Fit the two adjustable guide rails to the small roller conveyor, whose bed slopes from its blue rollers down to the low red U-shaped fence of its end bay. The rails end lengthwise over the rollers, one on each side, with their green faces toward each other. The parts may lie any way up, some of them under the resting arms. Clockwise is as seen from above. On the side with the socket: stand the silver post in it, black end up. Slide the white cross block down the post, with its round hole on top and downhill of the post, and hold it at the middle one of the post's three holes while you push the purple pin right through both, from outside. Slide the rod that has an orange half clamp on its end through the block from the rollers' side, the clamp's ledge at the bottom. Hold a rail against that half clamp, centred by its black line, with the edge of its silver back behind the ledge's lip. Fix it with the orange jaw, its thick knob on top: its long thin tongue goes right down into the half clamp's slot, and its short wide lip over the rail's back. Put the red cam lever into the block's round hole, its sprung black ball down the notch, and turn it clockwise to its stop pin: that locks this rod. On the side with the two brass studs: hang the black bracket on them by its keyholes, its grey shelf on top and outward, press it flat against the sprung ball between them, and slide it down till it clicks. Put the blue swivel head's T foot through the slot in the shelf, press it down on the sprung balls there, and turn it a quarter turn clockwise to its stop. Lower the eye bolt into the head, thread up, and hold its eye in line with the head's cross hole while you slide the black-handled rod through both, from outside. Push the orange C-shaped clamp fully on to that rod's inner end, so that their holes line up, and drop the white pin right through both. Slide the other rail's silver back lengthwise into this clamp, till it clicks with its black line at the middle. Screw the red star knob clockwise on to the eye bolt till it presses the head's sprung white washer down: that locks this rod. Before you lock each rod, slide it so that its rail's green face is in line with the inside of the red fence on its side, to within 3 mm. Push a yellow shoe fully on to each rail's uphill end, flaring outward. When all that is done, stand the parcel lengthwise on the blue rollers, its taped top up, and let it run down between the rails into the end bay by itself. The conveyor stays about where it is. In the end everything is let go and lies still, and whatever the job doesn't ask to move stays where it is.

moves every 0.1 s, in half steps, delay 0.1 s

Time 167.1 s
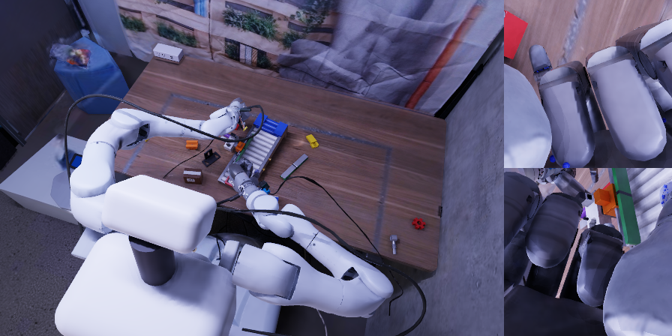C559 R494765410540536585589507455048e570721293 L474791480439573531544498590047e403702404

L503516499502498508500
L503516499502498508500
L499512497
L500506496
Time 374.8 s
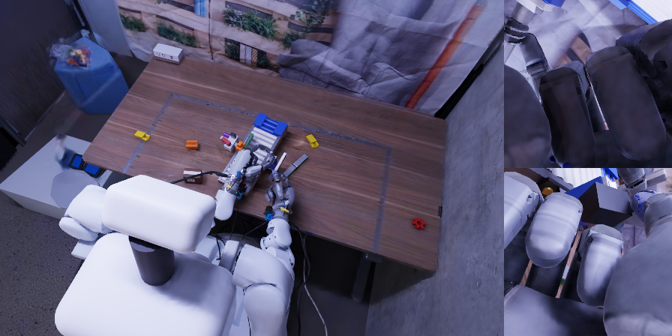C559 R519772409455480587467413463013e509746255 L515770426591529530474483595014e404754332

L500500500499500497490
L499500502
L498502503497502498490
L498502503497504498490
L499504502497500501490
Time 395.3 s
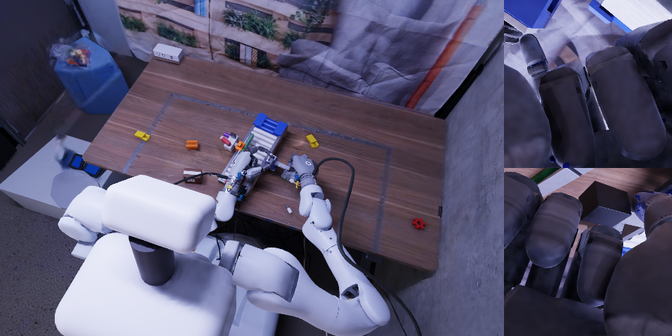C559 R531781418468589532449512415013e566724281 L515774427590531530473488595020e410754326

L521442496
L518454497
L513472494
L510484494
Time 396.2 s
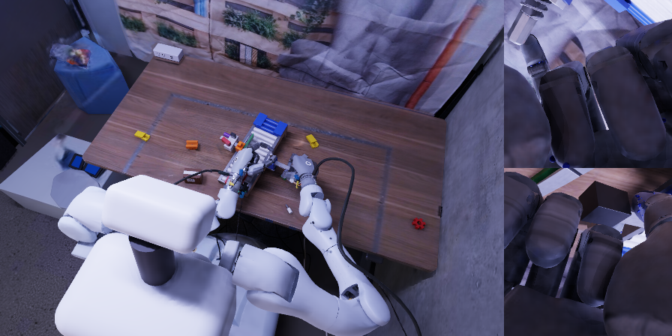C559 R531781418468589532449512415013e566724281 L517768427590531530472488595020e410754324

L506488497
L506488497
L506488497
L506488497
L505490499
L503492499
L503496499
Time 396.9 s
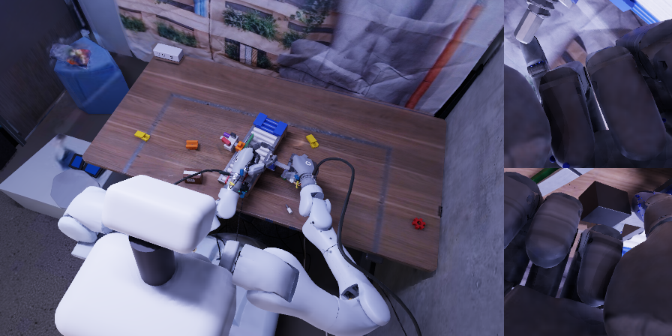C559 R531781418468589532449512415013e566724281 L517767426590530530473488595020e410754324

hold
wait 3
R495502504
R490502506502502501491
R494504503
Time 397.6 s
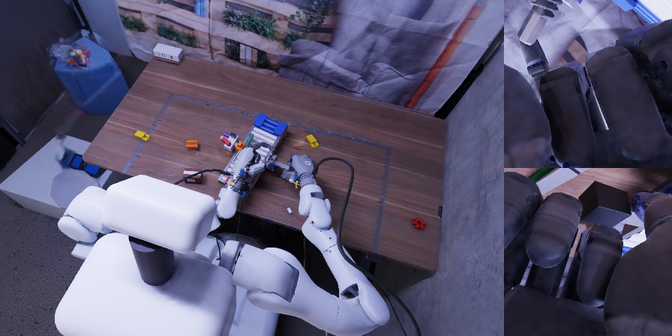C559 R530781419468589533449513415013e566724281 L518767426591530530473487595020e410754324

R496502502
R496502502
hold
hold
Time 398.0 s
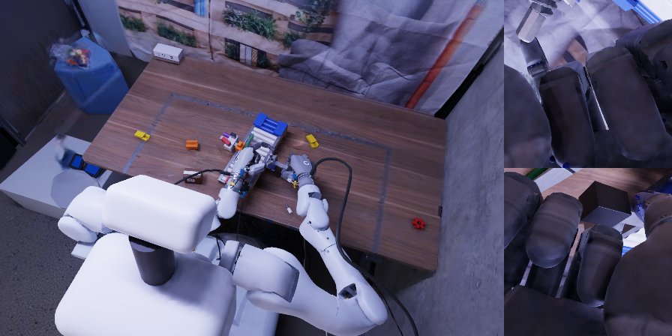C559 R529781419467589533448513415013e565726281 L518767426591530530473487595020e410754324

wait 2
R496502502
R490502506
R486502508
R486502508
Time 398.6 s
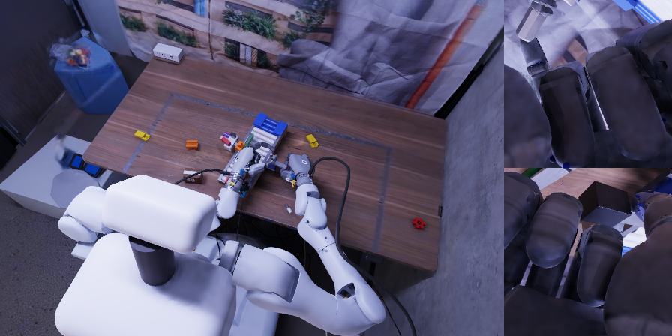C559 R527781420468589533448513415013e565727282 L518767426591530530473487595020e410754324

R487502506
R487502506
R493502505
R494502503
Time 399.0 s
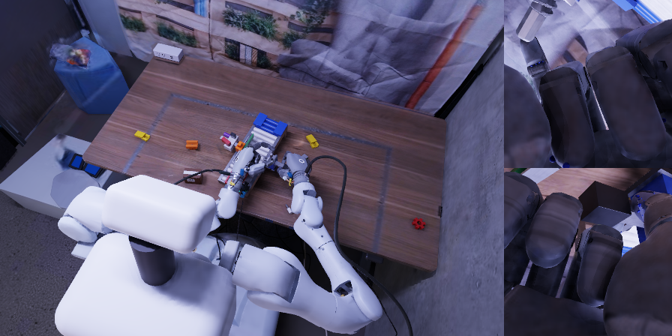C559 R525782422468589533448513415013e564728284 L518767426591530530473487595020e410754324

R493502505
R493502505
R494502503
hold
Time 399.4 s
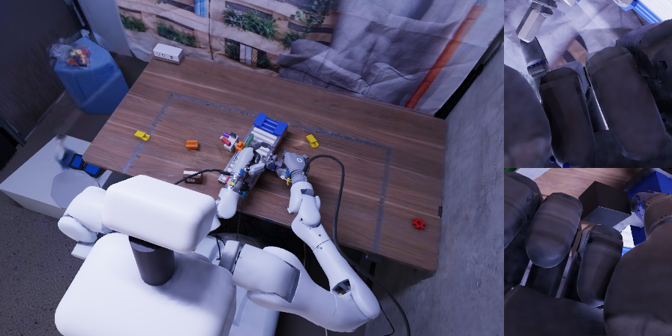C559 R523782422467589533448513415013e563729285 L518767426591530530473487595020e410754324

hold
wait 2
L490490501508506507506
L482480503515512513506
L471474506521514519509
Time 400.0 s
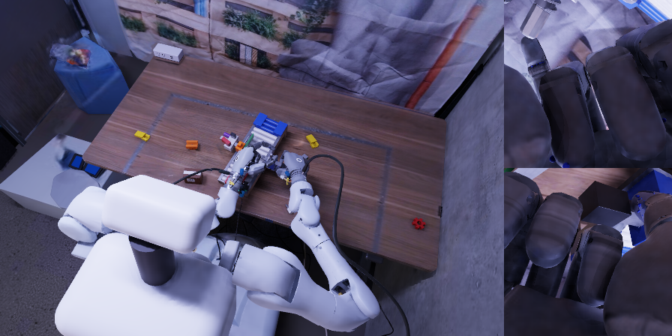C559 R523782423467588533448513415012e563730285 L518766426591531529475486596022e409754324

L468474507523514520507
L467470509526514519510
L466468508528516523508
L465468510530516524510
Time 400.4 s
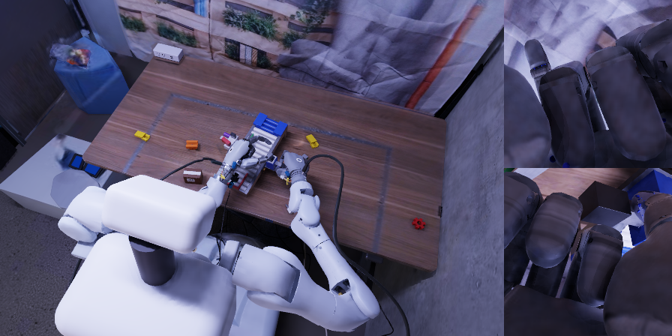C559 R523782423467588533448513415012e563730285 L512760426589539524490466593035e398754329

L463468509530516524508
L465470510528516523510
L465468510528516523508
L464470511530514524510
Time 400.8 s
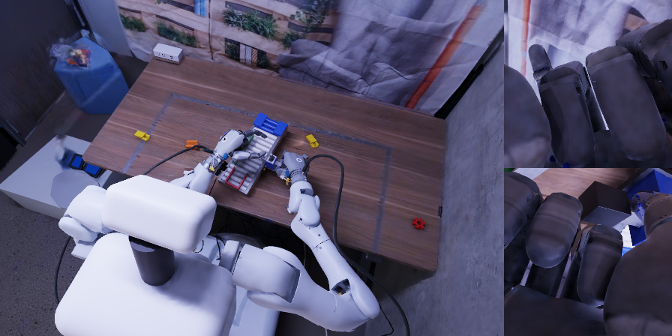C559 R523782423467589533448513415012e563730285 L506754427584548523507448585047e386752337

L464470511532514525508
L465472510529514526510
L464472511529512526507
L462474510530512524510
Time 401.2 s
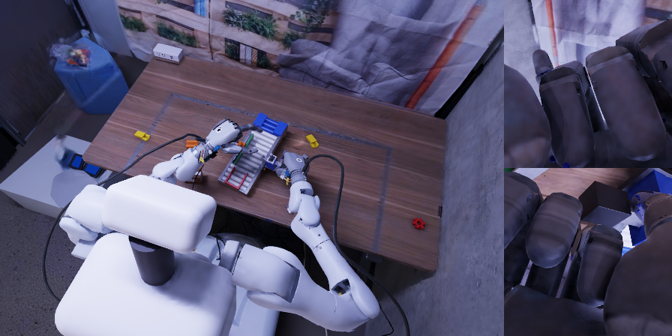C559 R523782423467589533448513415012e563730285 L500748428578557525525435571060e376747345

L463476509532512525508
L464478511531510527507
L464478511530510524500
L462480510532510525500
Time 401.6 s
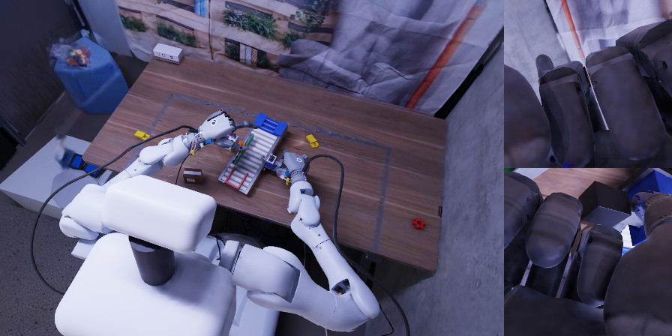C559 R523782423467589533448513415012e563730285 L494745429571563531540428556070e369741352

L462480510532508525500
L464480511532508525500
L465484510532506525500
L462486510532506525500
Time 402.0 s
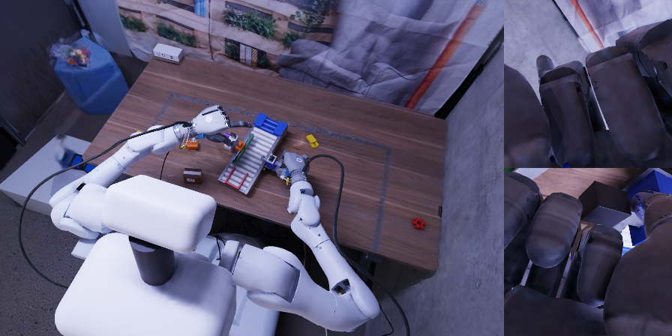C559 R523782423467589533448513415012e563730285 L486741431561567542557426535071e361733358

L463488509532506525500
L462490510532506525500
L460488509530504524500
L459492511532504525500
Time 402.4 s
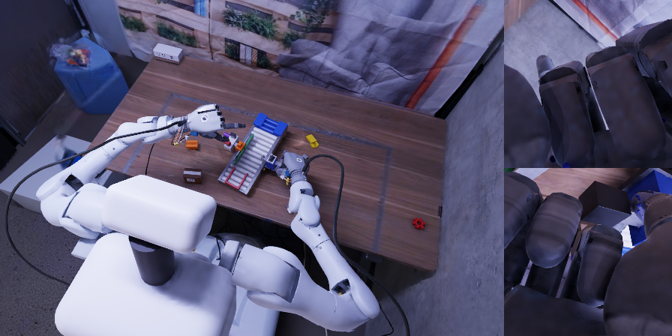C559 R523782423467589533448513415012e563730285 L480740432553567553569430519071e355726360

L458496508532504525500
L457498507530504524500
L457500507530504524500e465446496
L455504511530502524500e468448491
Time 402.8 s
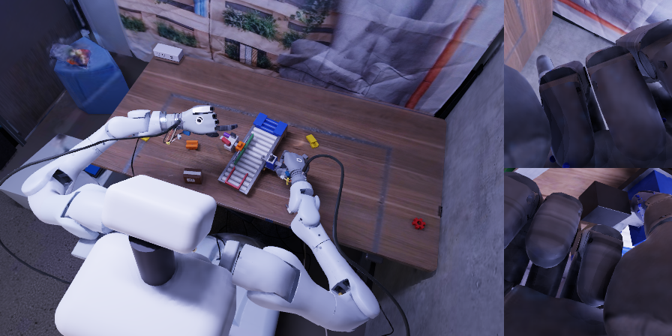C559 R523782423467589533448513415012e563730285 L471739435542561567582443500071e349716360

L452508512531502527500
L450512511531500527500
L447514511530500524500
L446526510528498523500e484496463
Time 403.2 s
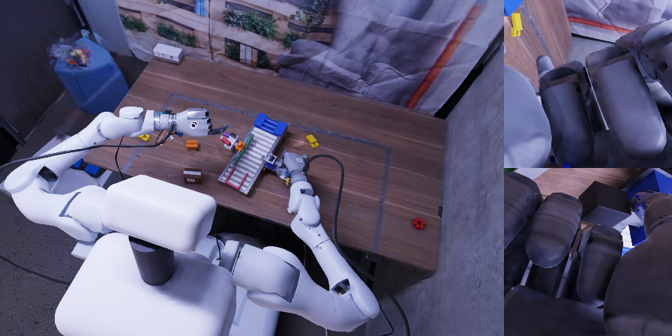C559 R523782423468589533448513415012e563730285 L461740438533551580591459489071e343708358

L442534513529496526500e487510458
L446544510523494520500
L451550509519494515500
L457552507515496513500
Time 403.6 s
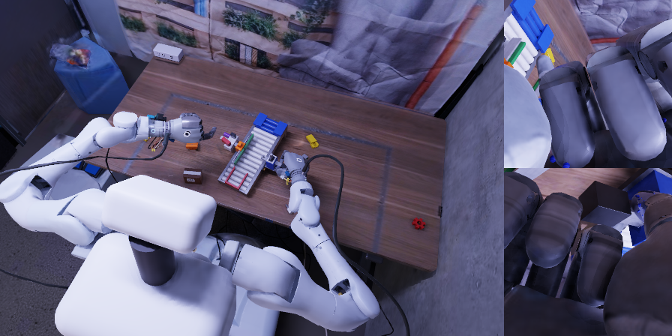C559 R523782423468589533448513415012e563730285 L450747442522538590596478485071e341708351

L462556506514496512500
L461560508512494511500
L461568508510492510500
L476546502504494505500
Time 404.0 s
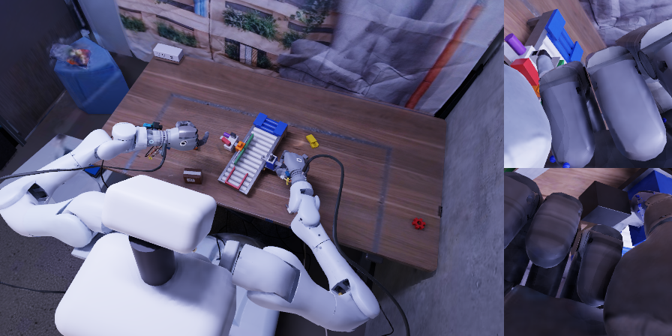C559 R523782423468589533448513415012e563730285 L442758444516529594598489486071e340710345

L478546502502494504500
L473554510509494505500
L466572508508492507500
L479550500502496504500
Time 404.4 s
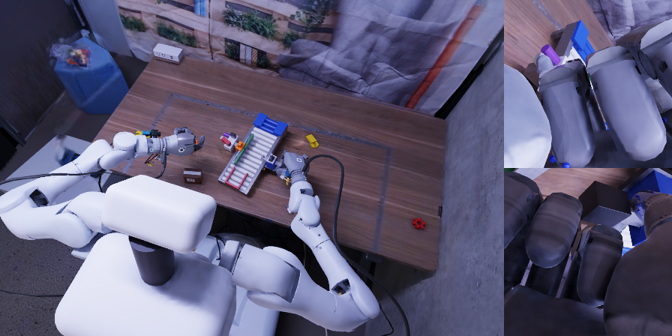C559 R523782423468589533448513415012e563730285 L437767446511524596599494490071e340712342

L480546502501496503500
L478550510505494503500
L474562508504492505500
L482546503503494502500
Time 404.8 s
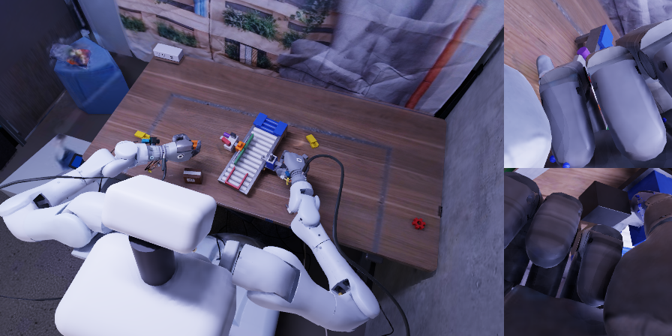C559 R523782423468589533448513415012e563730285 L432778448507521597600497493071e341716340

L485534505
L487530506502496501500
L488528505
L494520503502498501500
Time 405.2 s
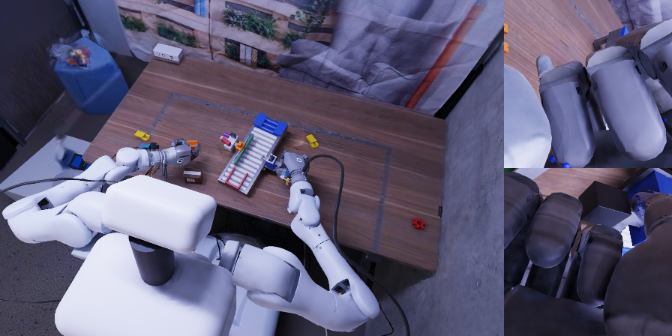C559 R523782423468589533448513415012e563730285 L429785448504520598600499496071e343719339

L493516505
L495514504502498501500
L494512503
L496512502503498499500
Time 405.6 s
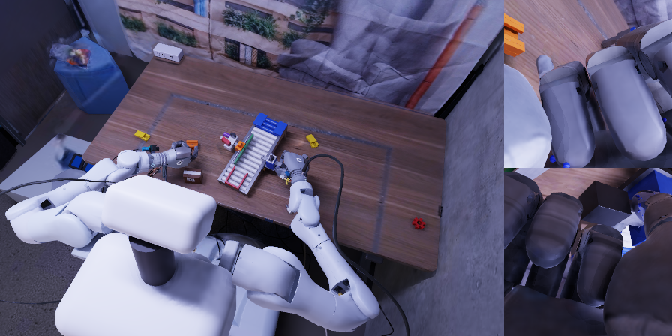C559 R523782423468589533448513415012e563730285 L427789449503519598600500497071e344721339

L494512503
L496510502
hold
hold
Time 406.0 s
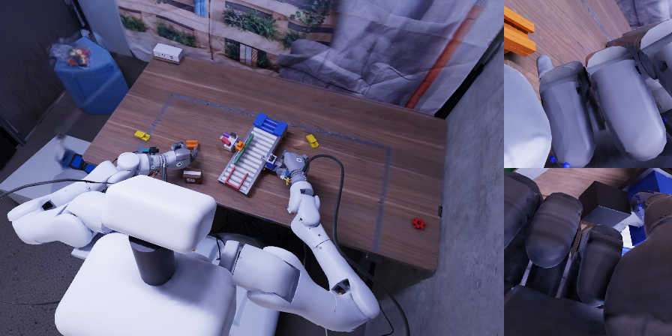C559 R523782423468589533448513415012e563730285 L426791449503518598600500497071e344722338

hold
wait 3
L508502509502498501496
L515504518
L524508527499496502491
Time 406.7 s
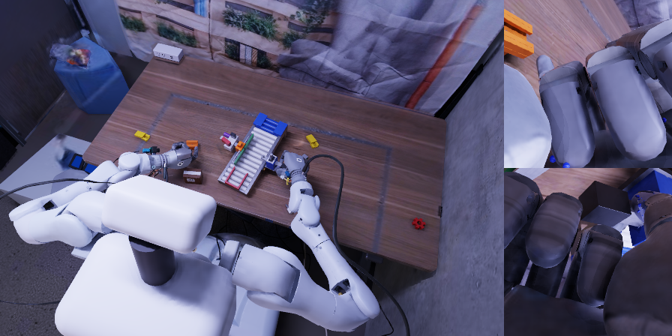C559 R523782423468589533448513415012e563730285 L428791450502517598600500498071e345723339

L525512533499496502492
L521516524
L511522513
L502524504
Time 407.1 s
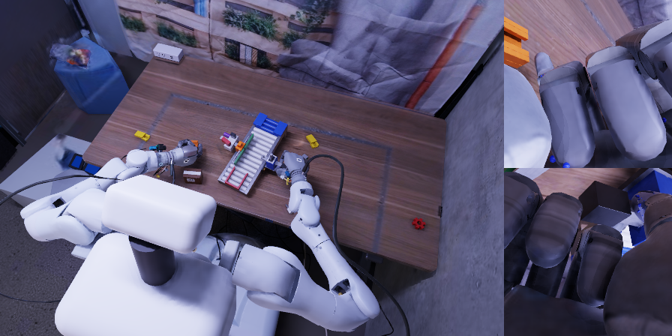C559 R523782423468589533448513415012e563730285 L431794455500518598600501499062e349727343

L502520501
L502514501
L502510501
L500504500
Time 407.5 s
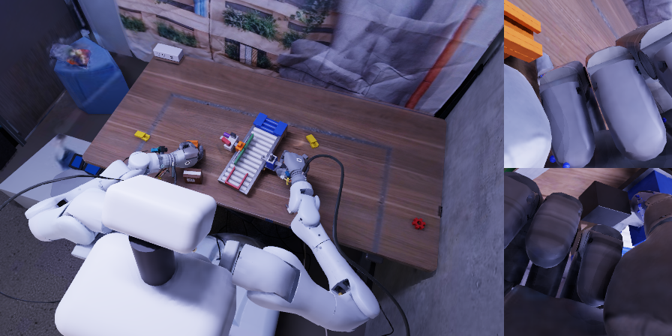C559 R523782423468589533448513415012e563730285 L432798455500518598600501500062e351729343

hold
L500500500500500500460
L500500500500500500460
L500500500500498500460
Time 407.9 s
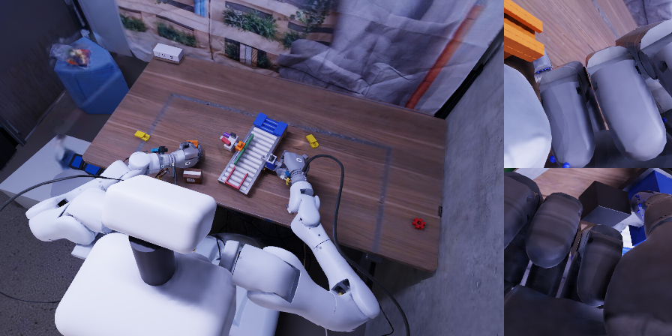C559 R523782423468589533448513415012e563730285 L432798455500518598600501500045e351729343

L500500500500498500460
L500500500500500500460
L498498499
L498496499
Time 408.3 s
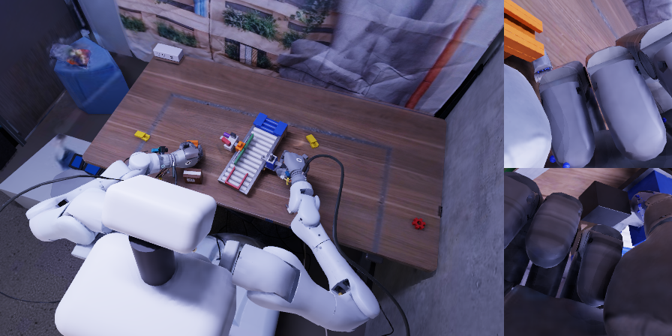C559 R523782423468589533448513415012e563730285 L432798455500518598600500500045e351729343

L498488499
L497484501
L496476502
L496470502
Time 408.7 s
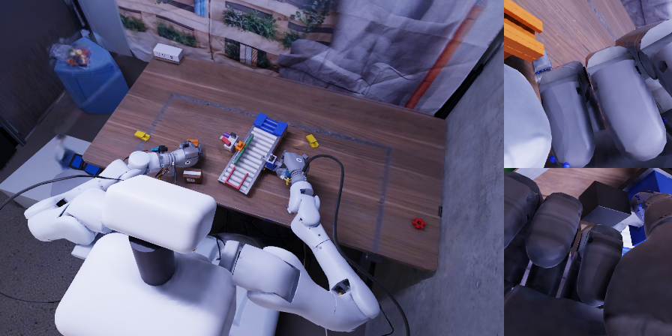C559 R523782423468589533448513415012e563730285 L432796455500518598600500500045e350728343

L497466501
L497466501
L496480500
L496492502
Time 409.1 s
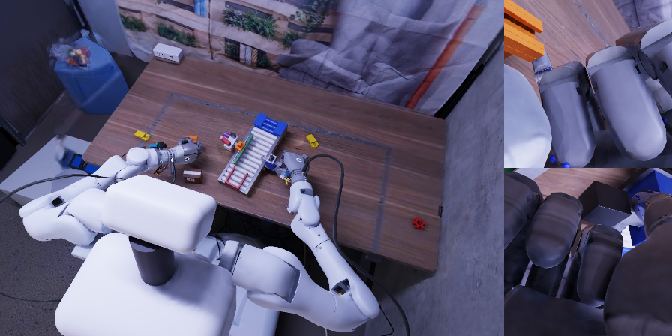C559 R523782423468589533448513415012e563730285 L432790455500518598600500500045e348726343

L496500500
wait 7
L508478498495496497490
L518458497490494494490
L531428495486492488490
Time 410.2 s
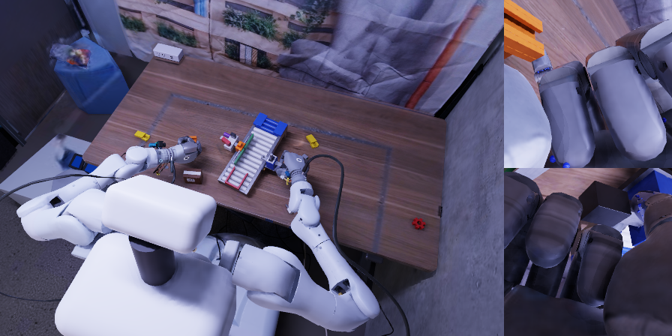C559 R523782423468589533448513415012e563730285 L432789455499520598600500502045e347725343

L535414495483490486490
L543402493479488484490
L547396495478486483490
L553396496477486480490e517506539
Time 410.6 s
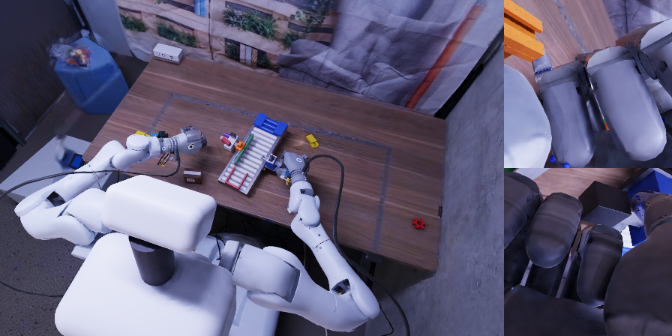C559 R523782423468589533448513415012e563730285 L440773451493538592599490512045e347723346

L552404497477486480490e524510546
L549420498477486480490
L552432497477486480490
L554448498475484479490
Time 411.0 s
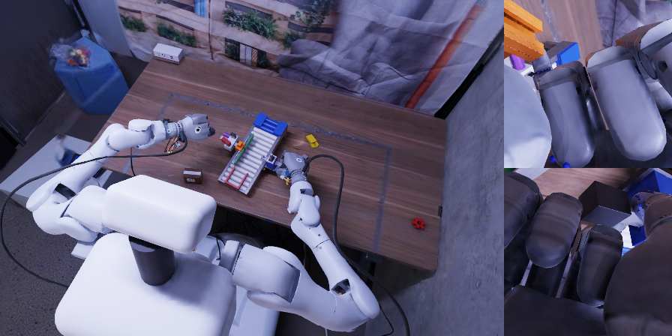C559 R523782423468589533448513415012e563730285 L449758449490557582595480525045e352726354

L555460497475484479490
L554474494473486478490
L555480492473486478490
L553488491472484480490
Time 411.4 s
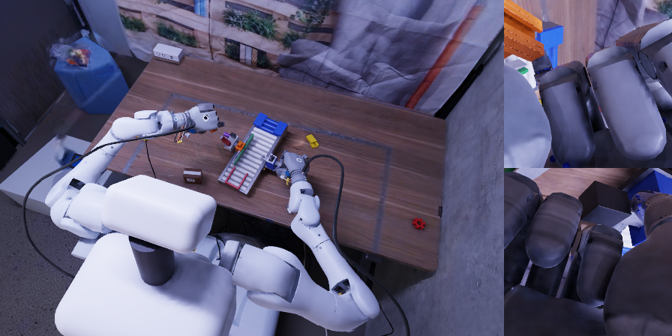C559 R523782423468589533448513415012e563730285 L458752447490571570589474538045e359730360

L555492488471484479490
L557500489472484477490
L557504489472484477490
L556514486471486479490
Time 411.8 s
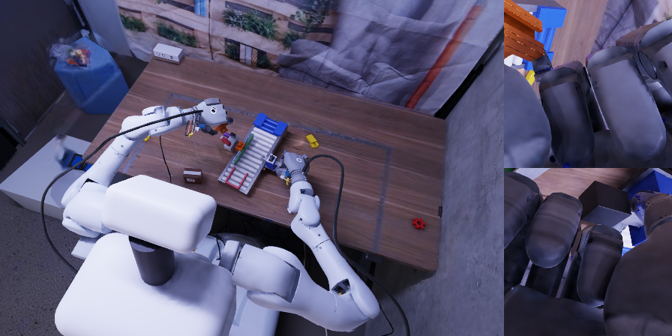C559 R523782423468589533448513415012e563730285 L467751445494585553579472554045e368736362

L555516485471486479490
L555526485469484478490
L556532483469484478490
L557544482469486478490
